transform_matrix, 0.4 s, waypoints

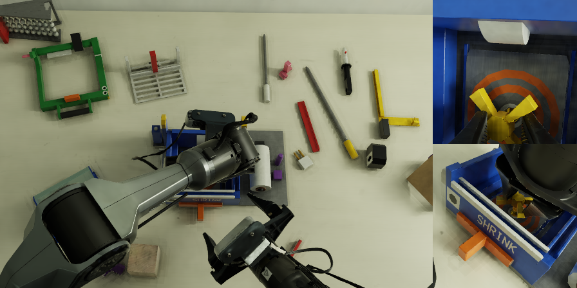R 206 -51 91, 73 47 -50, 64 -73 24, 99. L 315 1 44, 21 22 -95, 5 -98 -22, 24. Camera 3 2 849, 42 -3 -91, 0 -100 4
right matrix: 0.252 0.640 0.726 0.206 0.498 -0.729 0.470 -0.051 0.830 0.243 -0.502 0.091; gripper: 0.099
left matrix: 0.976 0.048 0.214 0.315 0.000 -0.975 0.221 0.001 0.220 -0.216 -0.951 0.044; gripper: 0.024

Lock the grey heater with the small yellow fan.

right matrix: 0.251 0.640 0.726 0.206 0.498 -0.729 0.470 -0.051 0.830 0.243 -0.502 0.091; gripper: 0.100
left matrix: 0.975 0.047 0.216 0.315 0.001 -0.978 0.211 0.002 0.221 -0.205 -0.953 0.035; gripper: 0.022
